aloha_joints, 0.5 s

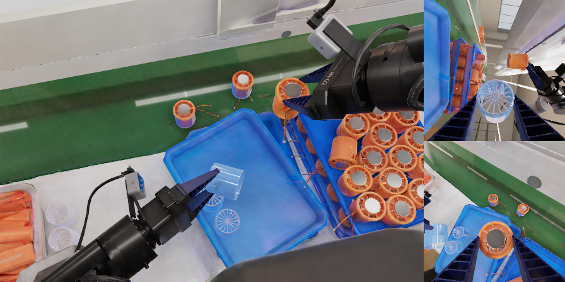R joints -40 -79 13 -125 -89 66 -78, 413 -170 355, 47 50 -73, 67 -74 -7, 53. L joints -29 62 -69 -116 56 -24 6, 320 -13 250, 50 -87 -2, 15 6 99, 53. Camera 144 31 885, 37 -8 -93, -21 -98 0
[-0.498, 1.079, -1.198, -2.032, 0.974, -0.416, 0.101, 0.51, -0.703, -1.383, 0.231, -2.182, -1.545, 1.150, -1.369, 0.52]

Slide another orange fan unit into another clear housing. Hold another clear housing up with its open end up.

[-0.755, 0.998, -1.442, -1.706, 0.980, -0.854, -0.786, 0.11, -1.132, -1.165, 0.442, -2.265, -1.421, 1.360, -0.956, 0.12]
